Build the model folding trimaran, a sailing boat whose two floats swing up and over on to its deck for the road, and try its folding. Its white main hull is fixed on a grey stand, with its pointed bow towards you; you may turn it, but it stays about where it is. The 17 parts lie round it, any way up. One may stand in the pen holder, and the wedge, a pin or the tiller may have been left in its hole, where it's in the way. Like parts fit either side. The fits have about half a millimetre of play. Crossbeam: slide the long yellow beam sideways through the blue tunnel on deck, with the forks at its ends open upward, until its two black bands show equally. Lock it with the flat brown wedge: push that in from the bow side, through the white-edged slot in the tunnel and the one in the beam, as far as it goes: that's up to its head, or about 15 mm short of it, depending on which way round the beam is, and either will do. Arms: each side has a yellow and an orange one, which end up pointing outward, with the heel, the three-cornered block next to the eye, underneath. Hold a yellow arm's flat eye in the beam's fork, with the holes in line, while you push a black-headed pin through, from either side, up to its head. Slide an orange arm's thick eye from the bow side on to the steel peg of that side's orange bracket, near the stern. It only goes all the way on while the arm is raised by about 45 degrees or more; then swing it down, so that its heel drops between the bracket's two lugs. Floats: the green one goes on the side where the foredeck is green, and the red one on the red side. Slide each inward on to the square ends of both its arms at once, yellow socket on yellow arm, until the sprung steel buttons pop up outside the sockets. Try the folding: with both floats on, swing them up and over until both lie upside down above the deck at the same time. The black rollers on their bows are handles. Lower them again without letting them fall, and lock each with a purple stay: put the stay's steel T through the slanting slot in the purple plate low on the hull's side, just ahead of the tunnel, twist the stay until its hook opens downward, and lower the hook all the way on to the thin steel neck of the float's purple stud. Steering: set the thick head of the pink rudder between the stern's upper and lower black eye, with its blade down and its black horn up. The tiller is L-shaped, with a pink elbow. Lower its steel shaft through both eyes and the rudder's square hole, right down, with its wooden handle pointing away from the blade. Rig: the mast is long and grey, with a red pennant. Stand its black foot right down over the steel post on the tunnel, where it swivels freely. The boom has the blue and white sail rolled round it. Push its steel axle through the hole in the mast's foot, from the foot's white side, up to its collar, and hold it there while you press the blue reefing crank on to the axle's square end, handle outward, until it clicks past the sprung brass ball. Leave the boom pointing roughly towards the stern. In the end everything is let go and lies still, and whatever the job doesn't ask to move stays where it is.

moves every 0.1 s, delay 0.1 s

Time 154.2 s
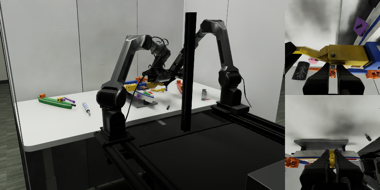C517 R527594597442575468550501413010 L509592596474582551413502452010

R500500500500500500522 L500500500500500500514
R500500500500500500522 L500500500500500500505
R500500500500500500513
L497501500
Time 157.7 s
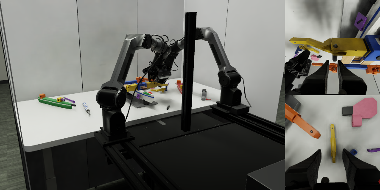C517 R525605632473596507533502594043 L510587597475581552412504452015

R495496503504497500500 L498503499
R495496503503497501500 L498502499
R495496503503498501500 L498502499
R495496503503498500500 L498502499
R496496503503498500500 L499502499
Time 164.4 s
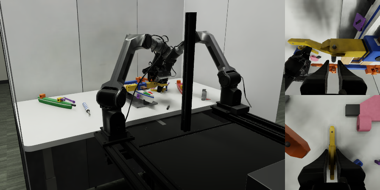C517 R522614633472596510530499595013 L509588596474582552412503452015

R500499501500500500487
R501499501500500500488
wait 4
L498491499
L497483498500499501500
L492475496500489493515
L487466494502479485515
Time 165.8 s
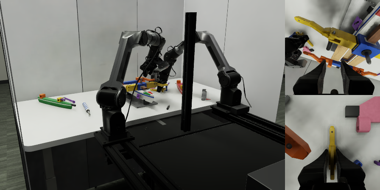C517 R522614633472595510530499595013 L503578594479587544440524423029

L488480491503461470500
L489479491503461470500
R501498494497497499490 L491479491501460470500
R503496489495494498490 L492479490500460470500
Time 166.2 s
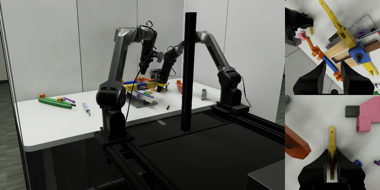C517 R522614633472596510529499596013 L498573592489591540489539408029

R507488481492490497490 L493479490499460471500
R512480475489487497490 L494478490499461471500
R520466494496494498490 L495478491499461471500
R526457516505502500490 L495478491498461470500
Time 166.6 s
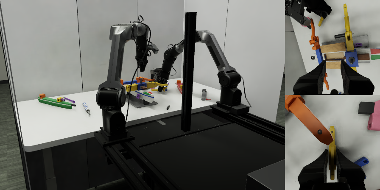C517 R525609626475597496518508598013 L495569589501593535540532414029

R520449528513506501490 L496477492497460470500
R512444530518506500490 L497477493497461470500
R501436524521504499490 L498476493496461470500
R494427521523503499490 L498477494496461470500
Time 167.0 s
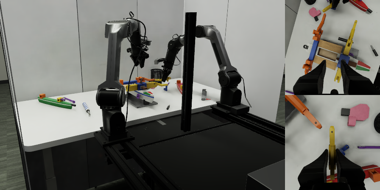C517 R529589636475595516523490597013 L492563586516593534583506445029

R488420515524503499490 L497476496495461470500
R486417510523503499490 L497476497495461469500
R488417503523504501490 L497475498495462469500
R490417499522505502490 L497475499495462469500
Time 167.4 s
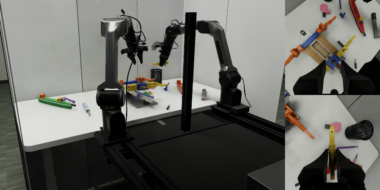C517 R524566639475589537524468592013 L490559584528589535596478481029

R491417493522506504490 L496475500494462469500
R490417488522506506490 L495475501493462469500
R489419480521506509490 L494475501493463469500
R488421474520506511490 L493475501492463469500
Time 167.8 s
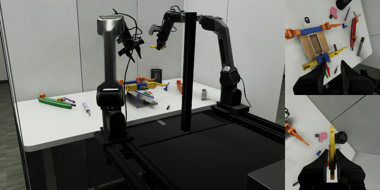C517 R519537635473575561531447579013 L488554582540581542579446529029

R485426465518505514490 L491475501492464469500
R483430459517504516490 L490474502492464468500
R480440450515501517490 L489474502492465468500
R478449444513498517490 L489474502492466468500
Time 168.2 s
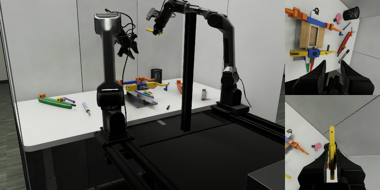C517 R513517622465559572540440569013 L485550581547573549545432558029

R474481440509492509490 L489476502493471472500
R471510440506486501490 L490478502494475476500
R472540447504482492490 L492482502497482483500
R475556453502480487490 L494485502498487488500
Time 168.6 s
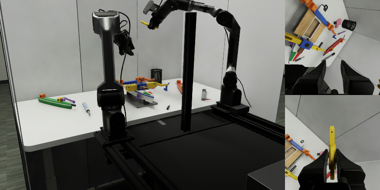C517 R505517602454553571533436569013 L483546581550566556507432573029

R482558460502482485490 L497488502500493493500
R487555463501483486490 L498490502502496496500
R491544471502485488490 L499490501503498499500
R493536477502487490490 L499491501503498500500
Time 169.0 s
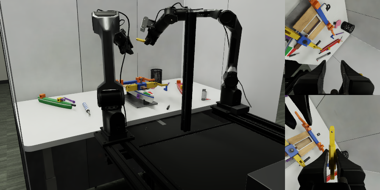C517 R501537590452563562508433574013 L482545581551564558499433575029

R489529489503490493490 L499491502503499500500
R484527498504493494490 L499492502503499500500
R482521504504495496490 L499492501
R483517508504497497490 L499492501
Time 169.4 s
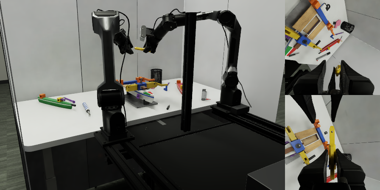C517 R498545588452565559497432573013 L482545581551564558499433574029

R488509506503498499490 L499492502
R492502504 L499492502
R495498503 L499492501
R496498503 L499492501
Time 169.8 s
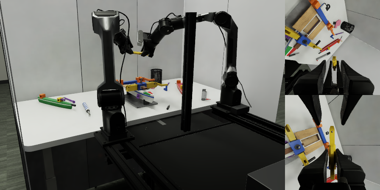C517 R496548588453565559494431572013 L482545581551564558499433574029

R496498503 L499492501
R496498503 L499492502
R496498503 L499492501
R496498503 L499493501
R496498503 L499493502
R496498503 L499494502
R496498503 L499494502
R497499502 L499494502
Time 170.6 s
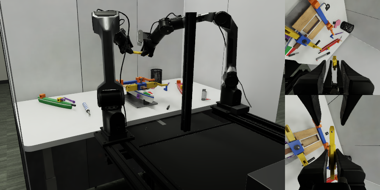C517 R496548589452564560494430571014 L482544581551563558499433574029

R498500501 L499494502
L499494502
L499494502
L499494501
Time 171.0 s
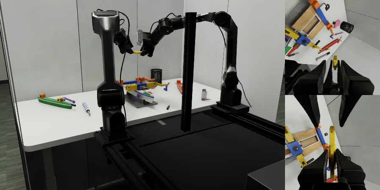C517 R495548589452564560495430571014 L482544581551563559499432574029

L499495501
L500497500
L500498501
L500498501
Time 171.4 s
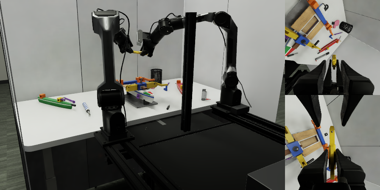C517 R495548589451564560495430571014 L482543581550562560499431573029

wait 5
L502501502
L504503504
L507507507501499499500
L510510509
L509512509
L508516507
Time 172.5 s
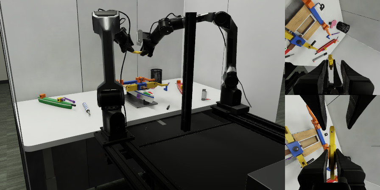C517 R495548589451564560495430571014 L484542584550560563497429570029

L507516506
L507515506
L506514504
L506513505
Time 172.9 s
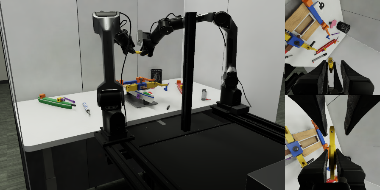C517 R495548589451564560495430571014 L485545586550560562497429571029

L507513505
L506512504
L504509503
L503508502
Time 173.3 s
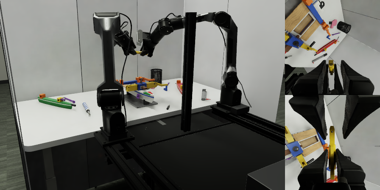C517 R495548589451564560495430571014 L486546587550561562497430571029

L503507501
L503506501
L503507501
L503507501
L502507501
L502507501
L503507501
L502507501
L503507501
L503507501
L502507501
L502507501
L502507501
L503507501
L502507501
L502505500
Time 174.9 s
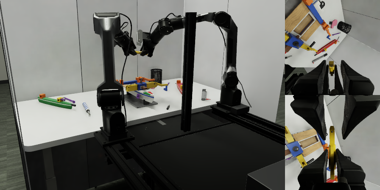C517 R495548589451564560495430571014 L486547587550561562497430571029

L502504500
L502504500
L502504500
L502504500
L502503500
L501503500
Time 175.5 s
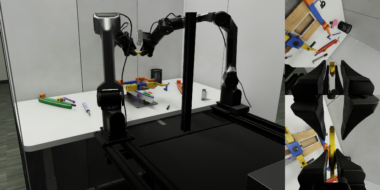C517 R495548589451564560495430571014 L487548587550561561497430572029

hold
L500501500500500500471
L500501500500500500471
L500501500500500500484
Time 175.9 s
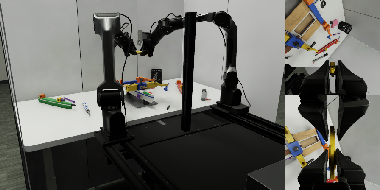C517 R495548589452564560495430571014 L487548587550561561498430572009

L500500500500500500491
L500500500500500500491
L500500500500500500491
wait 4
R500500500500500500514
R500500500500500500514
R500500500500500500511
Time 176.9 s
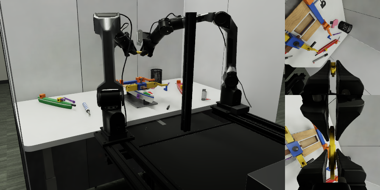C517 R495548589452564560495430571025 L487548587550561561498430572009

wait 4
R502497497
R505493493
R513484484500500500515
R521474476500501500515
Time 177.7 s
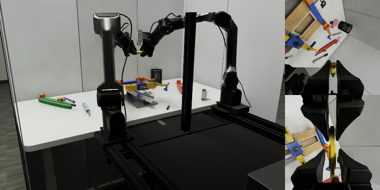C517 R496547588451564560495429571033 L487548587550561561498430572009

R526489471489508503508
R529509469479516505500
R525535474469525508500 L505506504
R522550478465530508500 L510510508499500500491
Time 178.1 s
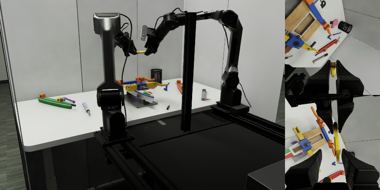C517 R504549578457573554513446583041 L488549588550561561498430572009

R519554481465534508500 L498514517
R519556482466536507500 L484514524499500502491
R520555483468539506500 L460497513506501513491
R521553483469540505500 L443481496512502523491
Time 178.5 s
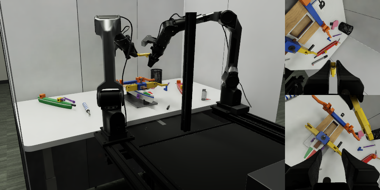C517 R509564573468585542545475586041 L484552594549562562498430572009

R521549482471541505500 L434468479516504534491
R521546481473541504500 L432459468517505539491
R521543480474543502500 L433468456513506544491
R522541480475544501500 L434480447509506546491
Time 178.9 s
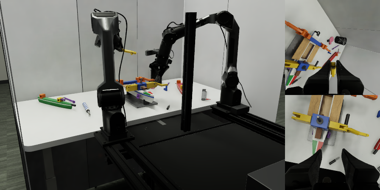C517 R516579567480594527580499560041 L462541586527564571529424558009

R523539480477545499500 L443504439501507545491
R523536479479545498500 L451521434495508543491
R523534479480545497500 L464537432489510537491
R523532479482545496500 L472545431486511532491
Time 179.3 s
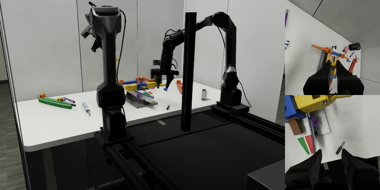C517 R524591561492599512599507513041 L446545566503573568564446555009

R519534482485537496500 L480548432484512528491
R515536486489530496500 L484548433484512525491
R508531491493518498500 L487540442486511521491
R504525495496509499500 L489533450488511518491
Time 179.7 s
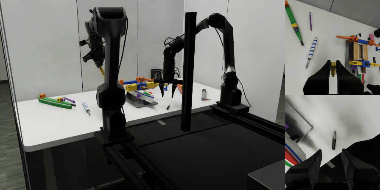C517 R529602556498600502597502477041 L442561544491584554582475552009

R502514498498504500500 L492522465492508513491
R502507499 L494514475494506510491
R502503499 L495506486497503507491
R503502498 L495502492499502505491
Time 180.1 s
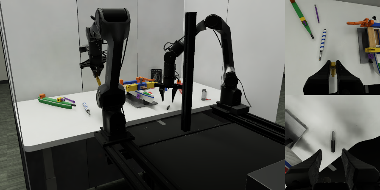C517 R529605556497600501597503475041 L441567535487587548587487548009

R503502498 L496500496500501503491
R503502498 L496499497
R503502498 L497499497
R503502498 L497499497
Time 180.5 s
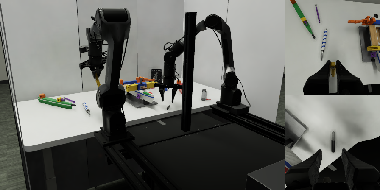C517 R529605556497600501597503475041 L440567535486587548588488546009

R503502498 L497499497
R503501499 L498499497
R502501499 L498499497
L498499497
L498499497
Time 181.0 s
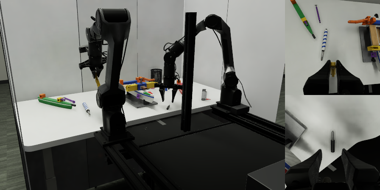C517 R529605556498600500597502474041 L440567535486587548588489546009

L498499497
L498499497
L497499497
L498499497
L498499497
L498499497
L498499497
L498499497
L498499497
L498499497
L498499497
L498499497
L498500498
L498501498
L498500499
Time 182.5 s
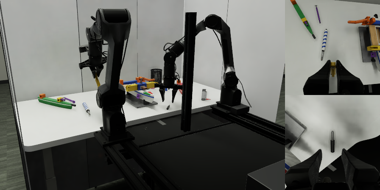C517 R529605556498600500597502474041 L440567534486587548588489547009

L498500499
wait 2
R500506500
R500512500
R500518500
R499522500
R498520500
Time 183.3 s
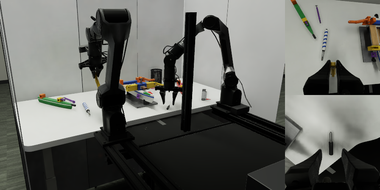C517 R530611555499600500597501474041 L440567534486587548588489547009

R498517500
R498509501500500500460
R499504501500500500460
R499501501501500500474
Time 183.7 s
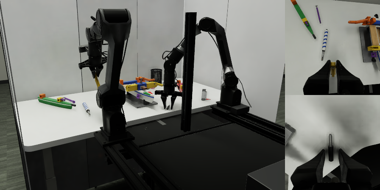C517 R530615555499600499596501473010 L440567534486586548588489546009

R498500501501500501491
R499500501501500501491
R499500501501499500491
hold
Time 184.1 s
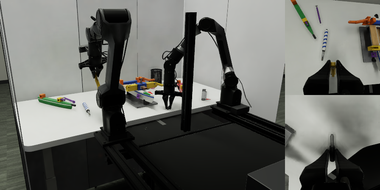C517 R530615555499600500596501472010 L440567534486586548588489546009

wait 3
R499495501 L501502501499497497491
R500490500500498500491 L502503503499494494491
R498476500499497500491 L505507507497486486491
R497462500499496500491 L507511511496480478491
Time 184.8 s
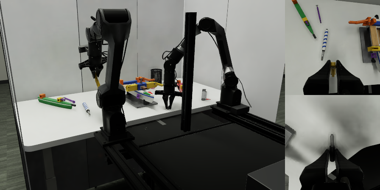C517 R530612556500600500596500474010 L440568535487588547583484553009

R485444499498493503491 L510515514494473471491
R475433498497491506491 L514517516493470467491
R469426496496488508491 L516517517491467466491
R469423494495486510491 L517517517490467465491
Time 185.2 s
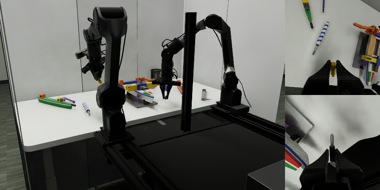C517 R523595556495600498598505482010 L442572539499592540559468574009

R467424491494481513491 L517516517488467466491
R465425489494477515491 L517516517487467466491
R454443487495470519491 L517515517486467467491
R445460487496465523491 L518515517485467467491
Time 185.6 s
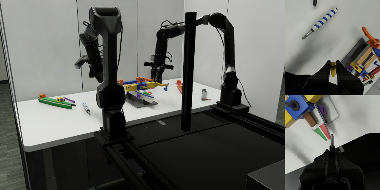C517 R510573553481598490598519504010 L446578545517593533516465592009

R441497488498466524491 L519513518484467467491
R440527490499469524491 L519513518483467467491
R449543497501477522491 L518512517483470470491
R460548503503484519491 L517511516484473472491
